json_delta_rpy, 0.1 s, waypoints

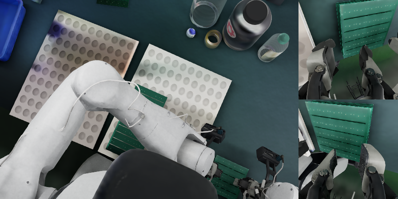R 221 -277 67, 0 36 -93, -1 -93 -36, 35. L 222 -173 68, -1 -38 -92, 0 -92 38, 36. Camera 181 18 1255, 14 6 -99, 41 -91 0

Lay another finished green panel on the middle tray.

{"right": {"position": {"x": -2.2, "y": -9.7, "z": 0.0}, "rotation": {"roll": 0.0, "pitch": -0.2, "yaw": -0.2}}, "left": {"position": {"x": -2.2, "y": -9.7, "z": -2.0}, "rotation": {"roll": 0.3, "pitch": -0.8, "yaw": 0.1}}}
